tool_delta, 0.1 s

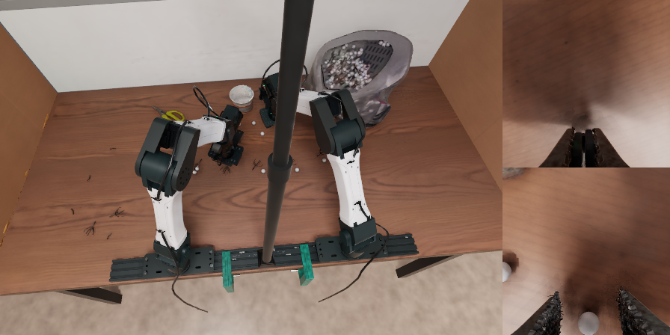R 59 854 711, -16 90 41, 92 -1 39, 33. L -94 854 527, 2 99 16, 94 3 -34, 2. Camera 879, -2 86 51, 100 2 0

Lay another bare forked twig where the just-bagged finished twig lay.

R487498506502497499501 L488504508497497500498
